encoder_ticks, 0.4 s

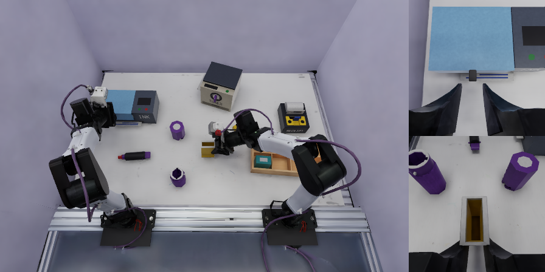R joints 31 95 48 -1 -48 -42, 261 -19 73, 0 87 -49, 100 1 1, 24. L joints 23 86 50 -1 19 14, 392 412 112, 82 -1 -58, -2 -100 -1, 35. Camera -150 10 957, 47 1 -88, 0 -100 -1
2397,3129,2595,2032,1501,1575,24,2313,3025,2620,2041,2263,2210,35

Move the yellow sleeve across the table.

2403,3150,2566,2076,1520,1570,0,2313,3025,2620,2041,2263,2210,36
